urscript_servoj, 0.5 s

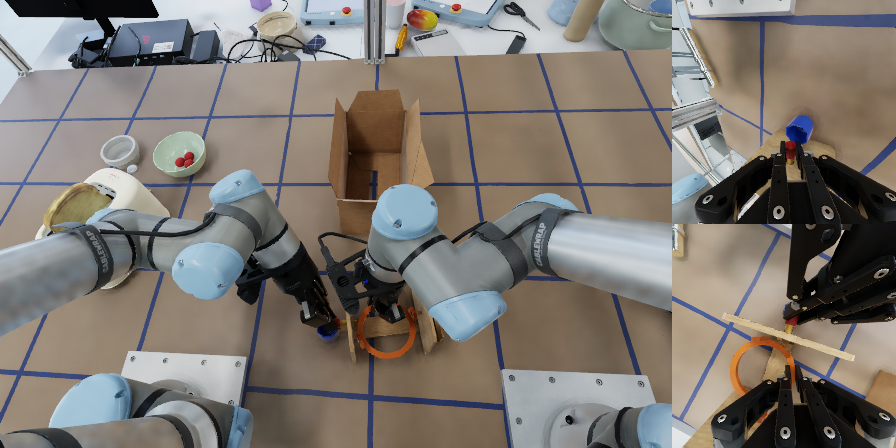R joints 126 -88 133 -137 -83 -82, 224 -7 68, -7 12 -99, 88 47 -1, 11. L joints -100 -84 -142 -66 62 -108, 186 78 74, -41 -41 -82, 86 13 -49, 17. Camera 1 -2 775, 49 10 -87, 6 -100 -8
servoj([2.1972, -1.5369, 2.3279, -2.3888, -1.4404, -1.4324]) # right
rq_move(224) # right
servoj([-1.7409, -1.4592, -2.4776, -1.1534, 1.0874, -1.8884]) # left
rq_move(204) # left

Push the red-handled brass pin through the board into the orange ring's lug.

servoj([2.1813, -1.5224, 2.3467, -2.4312, -1.4393, -1.3852]) # right
rq_move(255) # right
rq_move(254) # left
